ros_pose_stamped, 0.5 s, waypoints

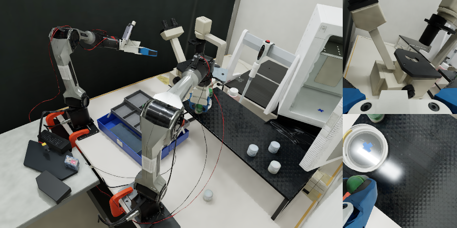R 366 -123 187, 35 24 -91, 55 -83 -1, 30. L 457 306 218, 86 -48 -16, -38 -83 42, 59. Camera -255 -626 849, 50 54 -67, 77 -63 7
right_pose: {position: {x: 0.3664, y: -0.1230, z: 0.1868}, orientation: {x: -0.935, y: -0.282, z: -0.207, w: 0.065}}
right_gripper: {position: 0.0296}
left_pose: {position: {x: 0.4571, y: 0.3063, z: 0.2176}, orientation: {x: 0.762, y: -0.027, z: 0.577, w: 0.294}}
left_gripper: {position: 0.0592}

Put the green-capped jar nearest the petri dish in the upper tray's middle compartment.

right_pose: {position: {x: 0.3214, y: -0.0596, z: 0.2065}, orientation: {x: -0.913, y: -0.330, z: -0.227, w: 0.081}}
right_gripper: {position: 0.0000}
left_pose: {position: {x: 0.4573, y: 0.3060, z: 0.2175}, orientation: {x: 0.762, y: -0.028, z: 0.577, w: 0.294}}
left_gripper: {position: 0.0600}
